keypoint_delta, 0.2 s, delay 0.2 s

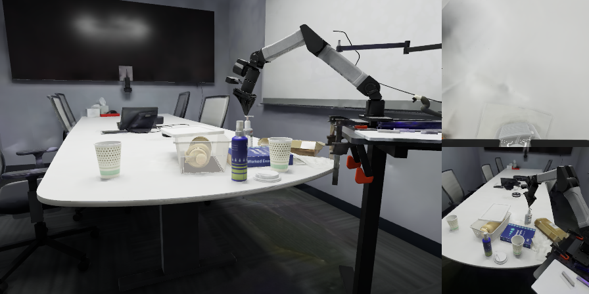R 121 78 1334, -34 92 20, 51 0 86, 0. Camera 265, 0 18 98, 100 0 0

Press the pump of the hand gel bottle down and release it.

R512533494519509489519509489
